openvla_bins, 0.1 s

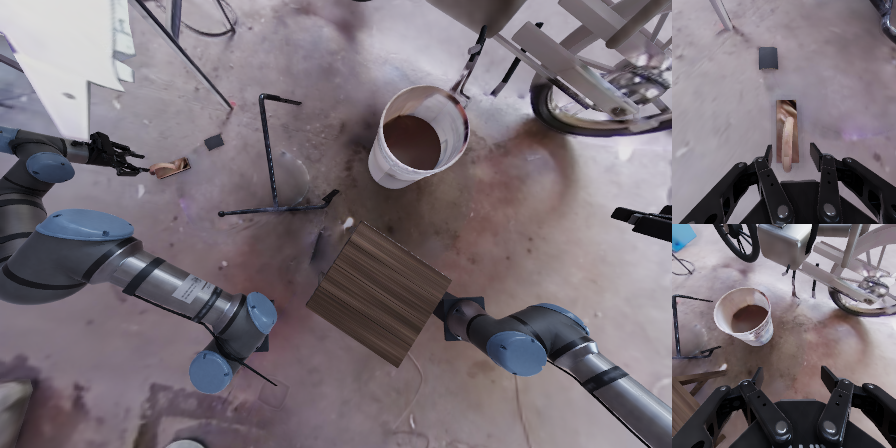R 555 -24 345, -3 -42 91, 100 -3 1, 88. L -839 -265 823, 31 -9 95, 38 92 -4, 62. Camera 941, 2 -4 -100

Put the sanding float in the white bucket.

128 128 128 128 128 128 255 128 128 128 128 128 128 179
